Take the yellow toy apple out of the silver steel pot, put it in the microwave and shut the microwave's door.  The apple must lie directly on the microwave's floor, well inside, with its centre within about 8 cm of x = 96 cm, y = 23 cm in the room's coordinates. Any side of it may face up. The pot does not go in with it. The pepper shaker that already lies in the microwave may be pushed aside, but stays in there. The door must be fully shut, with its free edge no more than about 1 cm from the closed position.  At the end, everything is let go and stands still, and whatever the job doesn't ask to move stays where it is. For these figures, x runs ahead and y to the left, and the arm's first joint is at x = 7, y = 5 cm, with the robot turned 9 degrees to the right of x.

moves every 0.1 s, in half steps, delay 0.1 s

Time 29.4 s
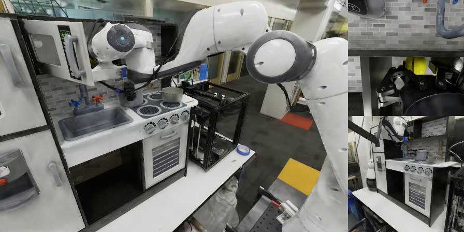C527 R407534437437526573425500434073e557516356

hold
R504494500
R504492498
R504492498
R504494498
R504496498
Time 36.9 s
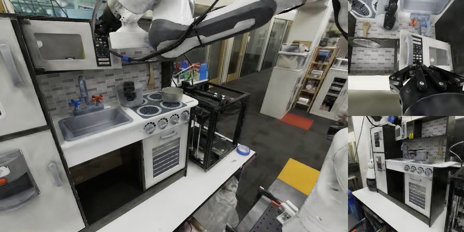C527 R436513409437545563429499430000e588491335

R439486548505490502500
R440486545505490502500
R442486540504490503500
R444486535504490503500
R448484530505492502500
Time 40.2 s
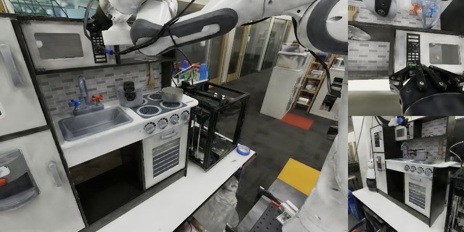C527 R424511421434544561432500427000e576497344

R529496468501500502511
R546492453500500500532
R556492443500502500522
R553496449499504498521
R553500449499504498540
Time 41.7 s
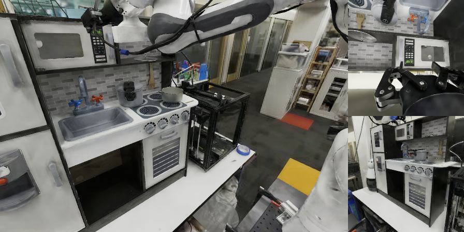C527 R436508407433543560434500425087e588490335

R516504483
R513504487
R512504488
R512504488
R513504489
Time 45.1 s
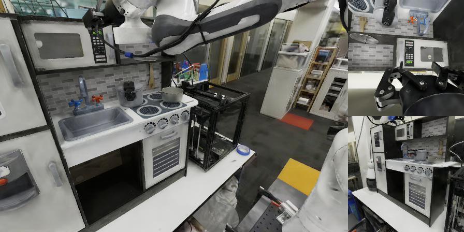C527 R438508406434543561432500427087e590489333

done
